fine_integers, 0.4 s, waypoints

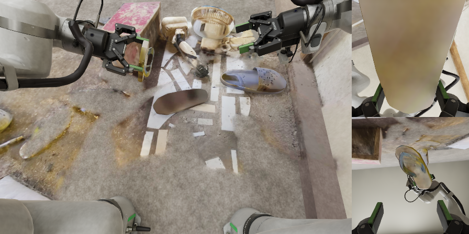R 530 -137 329, -3 94 -34, -100 -1 4, 90. L 465 140 314, -2 -95 -31, 94 -12 33, 84. Camera 72 -2 700, 44 7 -90, 8 -100 -4
52979,-13704,32878,-14625,14858,10678,9023,46497,13954,31443,16281,11155,-8335,8386

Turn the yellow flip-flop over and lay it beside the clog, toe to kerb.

52000,-12146,35561,-13537,13366,11053,9080,48047,8464,32031,14512,11673,-9752,4371
